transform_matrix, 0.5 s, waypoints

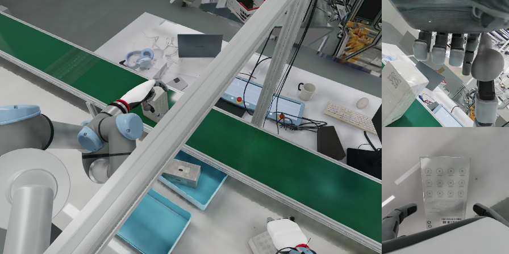R 433 -243 129, -1 0 -100, 55 84 0, 99, tips -28 60 215, -29 180 214, -33 93 138, -54 91 136, -77 93 132. L 539 375 456, 50 -54 -68, 83 53 18, 106, tips 5 64 206, 3 192 204, 21 107 130, 41 110 127, 63 116 119. Camera 19 -113 1278, 48 33 -82, 56 -83 0
right matrix: -0.838 0.546 -0.010 0.433 0.546 0.838 0.002 -0.243 0.009 -0.004 -1.000 0.129; gripper: 0.099; thumb: -0.028 0.060 0.215; index: -0.029 0.180 0.214; middle: -0.033 0.093 0.138; ring: -0.054 0.091 0.136; little: -0.077 0.093 0.132
left matrix: -0.261 0.827 0.498 0.539 0.652 0.532 -0.541 0.375 -0.712 0.183 -0.677 0.456; gripper: 0.106; thumb: 0.005 0.064 0.206; index: 0.003 0.192 0.204; middle: 0.021 0.107 0.130; ring: 0.041 0.110 0.127; little: 0.063 0.116 0.119

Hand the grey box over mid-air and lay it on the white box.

right matrix: -0.837 0.547 -0.010 0.433 0.547 0.837 0.001 -0.243 0.009 -0.004 -1.000 0.129; gripper: 0.106
left matrix: -0.479 0.791 0.380 0.501 0.809 0.566 -0.158 0.344 -0.340 0.232 -0.911 0.288
